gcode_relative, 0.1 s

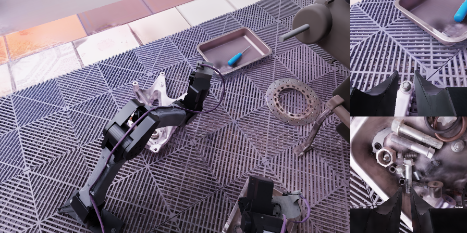R 287 -180 33, 48 -19 -86, -69 -68 -24, 11. L 630 185 80, 93 33 -18, 32 -94 -9, 23. Camera 76 -23 804, 43 25 -87, 50 -86 0

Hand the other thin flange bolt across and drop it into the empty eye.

T1 G91 G1 X0.1 Y0.4 Z-1.5 A0.2 B0.4 C0.0 S10.7
T2 G91 G1 X0.0 Y0.0 Z0.0 A0.0 B0.0 C0.0 S23.1
